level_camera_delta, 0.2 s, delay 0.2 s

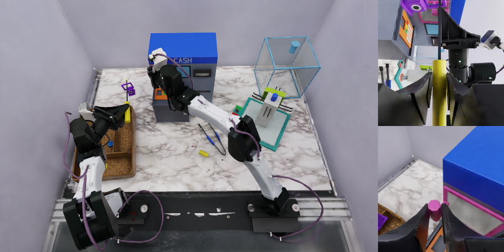R -167 708 658, -57 9 82, 82 0 57, 16. L -254 711 481, 42 3 91, -1 -100 4, 18. Camera 979, -1 87 49, 100 1 0

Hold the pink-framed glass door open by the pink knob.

R500502500500500500524 L500500500500500500482
